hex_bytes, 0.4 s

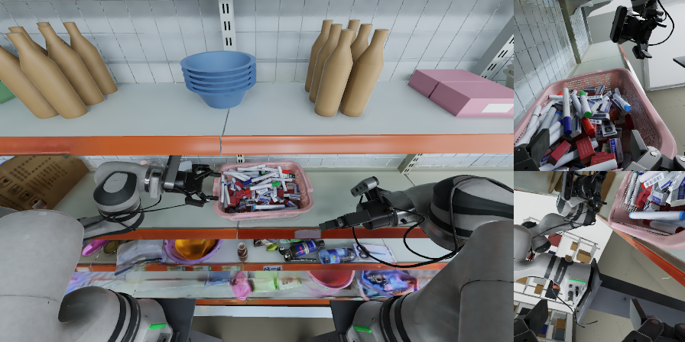R 180 477 248, -96 23 -14, 15 90 41, 89. L -132 495 412, 96 28 8, 2 21 -98, 89. Camera 622, 0 71 70, 100 1 0

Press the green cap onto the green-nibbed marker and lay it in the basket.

8008008008008008000007FE8047E4800800800001
